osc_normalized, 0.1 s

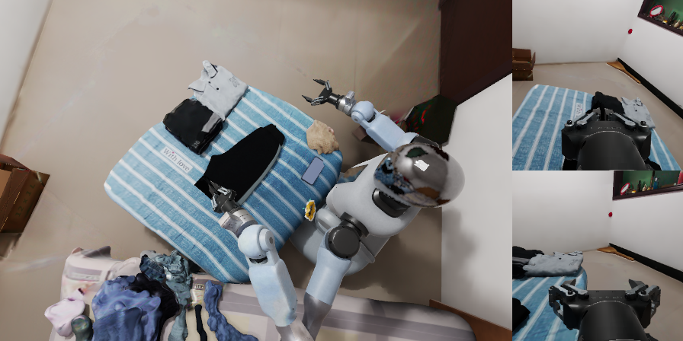R 506 -318 161, 96 12 -25, 13 -99 0, 103. L 455 357 448, 84 -12 -53, 3 -96 27, 10. Camera 238 373 1414, 13 -16 -98, -74 -67 1

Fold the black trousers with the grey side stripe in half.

[0.000, 0.000, 0.000, 0.000, 0.000, 0.000, -1.00, 0.006, -0.059, 0.008, -0.002, 0.003, 0.015, 1.00]
